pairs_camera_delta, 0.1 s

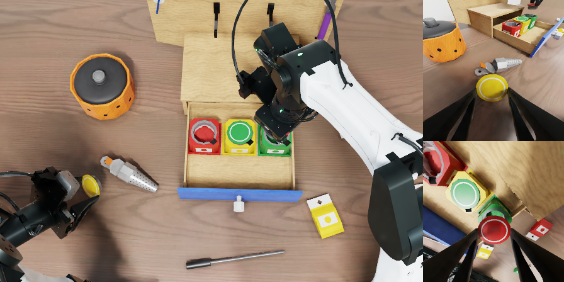R 132 -32 871, -2 31 95, 73 -65 23, 51. L -251 98 891, 64 -39 67, 69 67 -27, 51. Camera 915, -2 -35 -94

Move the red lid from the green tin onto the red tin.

R: position x=+0 y=-4 z=-3 rotation rx=+0.9 ry=+0.2 rz=-0.1 grip=-5 | L: position x=+0 y=+0 z=+0 rotation rx=+0.1 ry=+0.1 rz=+0.0 grip=-4
